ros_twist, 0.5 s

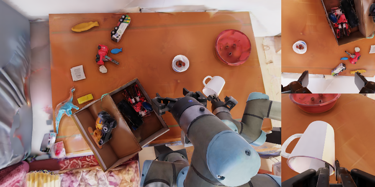R 334 87 58, 47 -40 -79, -70 -71 -6, 12. L 374 446 430, 48 0 -88, 2 100 1, 88. Camera 335 601 964, 10 -11 -99, -19 -98 9

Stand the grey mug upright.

right_twist: {linear: {x: 0.007, y: 0.001, z: 0.056}, angular: {x: 0.66, y: 0.21, z: -0.19}}
right_gripper: {position: 0.000}
left_twist: {linear: {x: 0.000, y: 0.000, z: 0.000}, angular: {x: 0.00, y: 0.00, z: 0.00}}
left_gripper: {position: 0.088}
